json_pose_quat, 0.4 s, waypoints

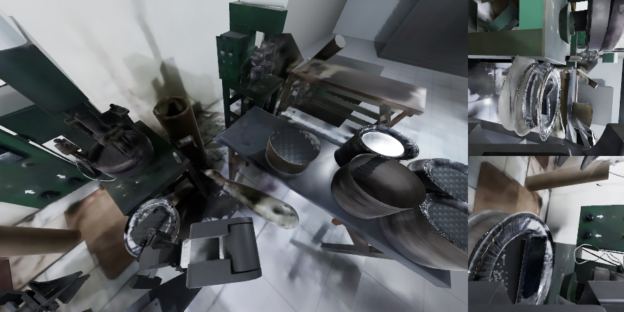R 235 28 51, 67 58 -46, 40 24 88, 28. L 247 289 33, 48 -82 -31, 10 -30 95, 51. Camera -8 -210 674, 46 -34 -82, -59 -80 0
{"right": {"position": [0.235, 0.028, 0.051], "rotation": [0.197, 0.386, 0.764, 0.478], "gripper": 0.028}, "left": {"position": [0.247, 0.289, 0.033], "rotation": [0.560, 0.789, 0.188, 0.172], "gripper": 0.051}}

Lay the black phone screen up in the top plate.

{"right": {"position": [0.220, -0.002, 0.074], "rotation": [0.195, 0.394, 0.776, 0.452], "gripper": 0.036}, "left": {"gripper": 0.050}}
